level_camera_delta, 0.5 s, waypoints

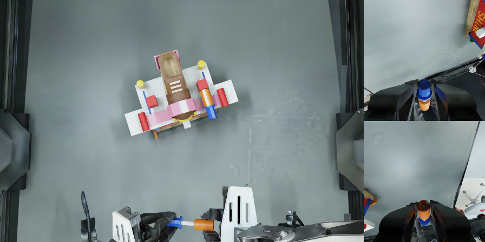R 46 552 -160, -35 93 -11, -7 -15 -99, 16. L -21 562 -156, 65 69 33, -4 -39 92, 15. Camera 714, -1 100 7, 100 1 0

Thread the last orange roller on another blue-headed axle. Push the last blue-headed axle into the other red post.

R485503503500500500484 L500500500500500500485
